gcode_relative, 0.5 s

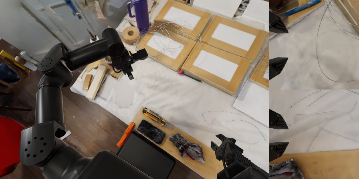R 362 -257 117, 27 13 -95, -96 9 -26, 29. L 452 337 76, 8 12 -99, -54 -83 -14, 56. Camera 216 -26 915, 18 30 -94, 55 -82 -16

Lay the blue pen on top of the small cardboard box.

T1 G91 G1 X0.0 Y0.0 Z0.0 A0.0 B0.0 C0.0 S30.1
T2 G91 G1 X76.8 Y78.4 Z-28.7 A4.3 B-2.3 C21.7 S56.1
